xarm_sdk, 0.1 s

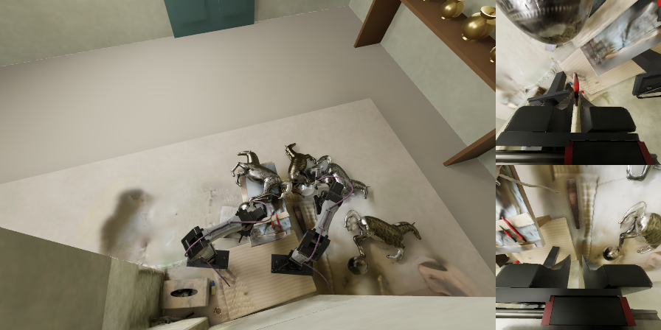R 258 -360 387, 23 4 -97, 17 -99 0, 24. L 122 49 345, 11 1 -99, -35 -94 -4, 10. Camera -163 3 1672, 47 3 -88, 7 -100 0
right.set_servo_cartesian([257.9, -359.9, 386.9, 180.0, -13.4, 9.8])
right.set_gripper_position(239)
left.set_servo_cartesian([122.2, 49.1, 344.8, -177.5, -5.7, -20.7])
left.set_gripper_position(97)

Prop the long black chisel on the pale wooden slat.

right.set_servo_cartesian([258.0, -360.0, 383.7, 180.6, -13.3, 9.8])
right.set_gripper_position(242)
left.set_servo_cartesian([129.9, 12.8, 351.1, -176.4, -9.6, -10.2])
left.set_gripper_position(0)
